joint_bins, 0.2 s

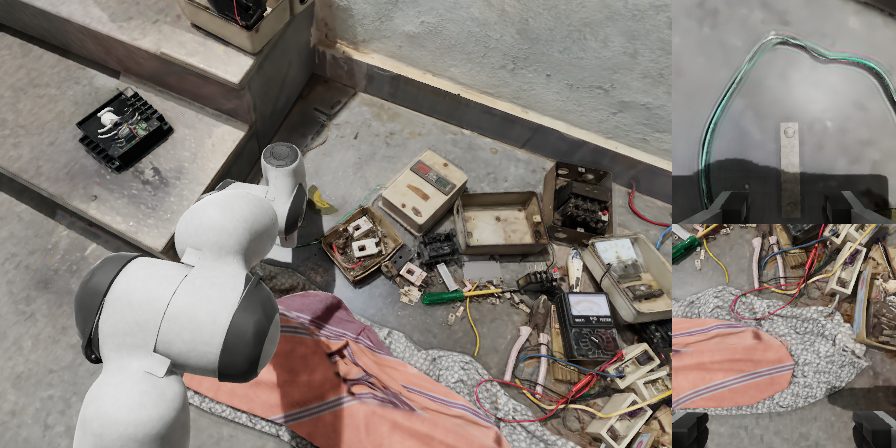R joints 0 -39 1 -158 0 121 46, 336 -255 329, 2 -1 -100, 1 -100 1, 78. L joints 9 42 6 -106 -8 148 -52, 610 432 46, 0 0 -100, 88 47 0, 39. Camera 263 118 1000, 37 20 -91, 50 -87 1

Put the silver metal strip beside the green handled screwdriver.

128 128 128 128 128 128 128 255 128 132 128 130 127 130 127 132
